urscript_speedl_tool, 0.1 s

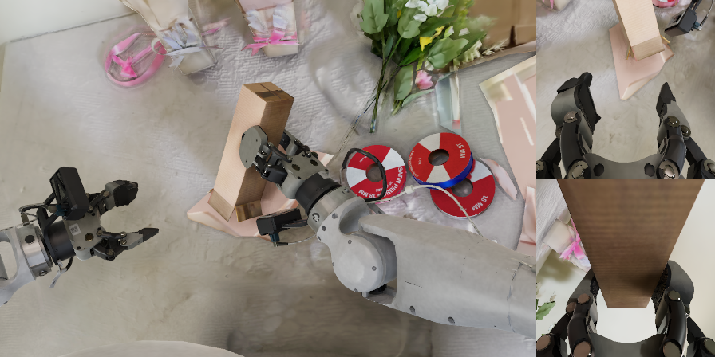R -239 728 301, -64 2 77, -48 -79 -39, 62. L -431 730 200, 77 48 42, 48 0 -88, 67. Camera 855, -29 91 29, 95 30 0

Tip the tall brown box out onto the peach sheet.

speedl(in_tool([0.009, 0.081, -0.002, -0.01, 0.04, -0.71]), a=5) # right
rq_move(137) # right
speedl(in_tool([0.000, 0.000, 0.000, 0.00, 0.00, 0.00]), a=5) # left
rq_move(114) # left
